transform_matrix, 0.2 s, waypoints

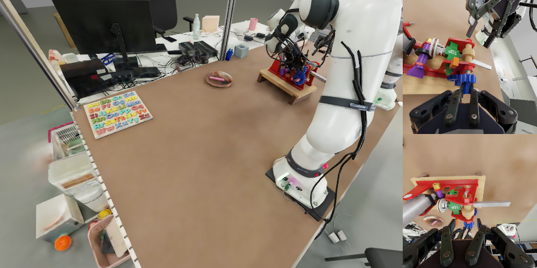R 325 -97 266, 6 51 -86, -99 11 -1, 61. L 339 27 212, -54 -49 -68, -81 9 58, 20. Camera 4 1086 669, 47 -45 -76, -62 -78 7
right matrix: -0.090 -0.994 0.065 0.325 -0.854 0.110 0.509 -0.097 -0.513 -0.010 -0.858 0.266; gripper: 0.061
left matrix: 0.222 -0.809 -0.544 0.339 -0.870 0.088 -0.485 0.027 0.440 0.581 -0.685 0.212; gripper: 0.020

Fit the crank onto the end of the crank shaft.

right matrix: -0.094 -0.994 0.064 0.320 -0.860 0.113 0.498 -0.116 -0.502 -0.008 -0.865 0.268
left matrix: 0.226 -0.804 -0.551 0.339 -0.872 0.086 -0.483 0.025 0.435 0.589 -0.681 0.212; gripper: 0.000
